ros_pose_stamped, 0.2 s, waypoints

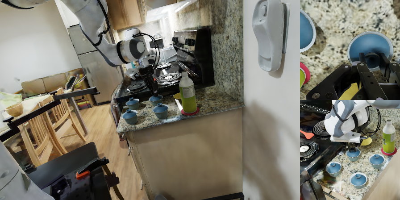R 585 360 78, 10 -1 -99, 9 100 0, 27. Camera 229 -386 393, 36 85 -38, 85 -47 -23
pose: {position: {x: 0.5850, y: 0.3604, z: 0.0776}, orientation: {x: 0.046, y: 0.998, z: -0.003, w: 0.050}}
gripper: {position: 0.0273}

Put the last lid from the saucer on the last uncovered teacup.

pose: {position: {x: 0.5877, y: 0.3622, z: 0.0745}, orientation: {x: 0.046, y: 0.998, z: -0.002, w: 0.051}}
gripper: {position: 0.0003}
